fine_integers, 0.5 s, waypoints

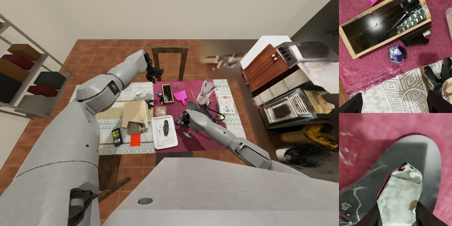R 434 -83 22, 2 -3 -100, 89 45 0, 36. L 748 192 239, -7 -26 -96, -96 29 -1, 65. Base. Head 0 68. Camera 163 62 904, 38 1 -93, 0 -100 0
43351,-8304,2207,16252,26487,-290,3582,74821,19160,23932,17343,-23523,2485,6473,0,0,0,0,11833

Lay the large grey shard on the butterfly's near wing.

43356,-8180,2035,16229,26477,-290,5204,74795,19140,23939,17343,-23515,2473,6564,-3,0,-1,0,11828
